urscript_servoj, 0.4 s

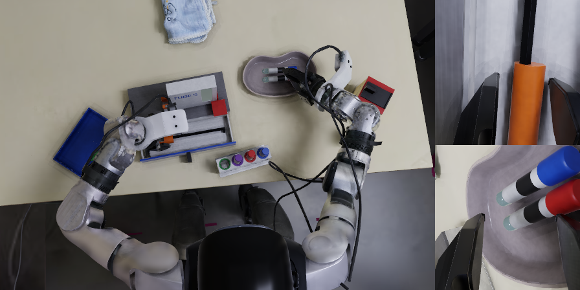R joints -52 -30 -20 53 77 68 -13, 398 -159 41, 62 53 -58, -33 -49 -81, 41. L joints -48 64 -45 -3 -13 35 -67, 273 141 25, 3 -38 -92, -99 -10 1, 30. Camera 114 31 921, 15 -1 -99, -7 -100 0
servoj([-0.9052, -0.5279, -0.3430, 0.9325, 1.3430, 1.1847, -0.2193]) # right
rq_move(124) # right
servoj([-0.8322, 1.1096, -0.7875, -0.0603, -0.2223, 0.6054, -1.1754]) # left
rq_move(161) # left

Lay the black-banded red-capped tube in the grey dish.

servoj([-0.8296, -0.5382, -0.5146, 0.7508, 1.5582, 1.3421, -0.5382]) # right
rq_move(121) # right
servoj([-0.8011, 1.2281, -0.6484, -0.2780, -0.3580, 0.8262, -1.1364]) # left
rq_move(160) # left
